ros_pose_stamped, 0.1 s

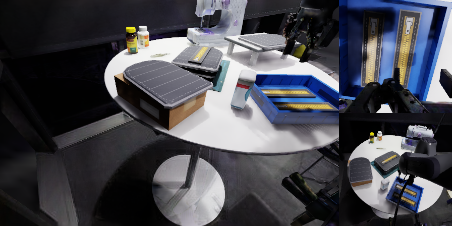R 483 -46 121, -5 -2 -100, 92 -40 -3, 60. Camera 289 508 273, 64 -44 -63, -54 -84 4
pose: {position: {x: 0.4834, y: -0.0462, z: 0.1210}, orientation: {x: -0.836, y: -0.549, z: 0.026, w: 0.002}}
gripper: {position: 0.0603}

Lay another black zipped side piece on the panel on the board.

pose: {position: {x: 0.4713, y: -0.0447, z: 0.1211}, orientation: {x: -0.850, y: -0.526, z: 0.013, w: -0.001}}
gripper: {position: 0.0599}
